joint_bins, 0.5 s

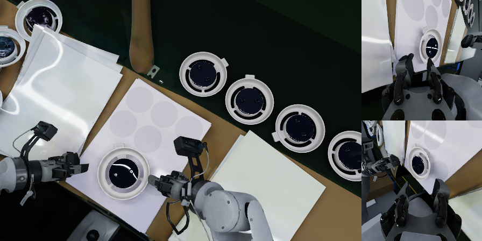R joints -75 -70 45 -108 -31 22 69, 236 75 128, -7 69 -72, 35 -66 -67, 60. L joints 133 -88 -119 -114 27 -29 -60, 159 285 83, 51 -51 -69, 12 -75 65, 31. Camera 233 14 954, 19 11 -98, 50 -86 0

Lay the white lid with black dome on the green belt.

130 130 126 128 130 129 126 127 128 129 128 128 128 128 127 64
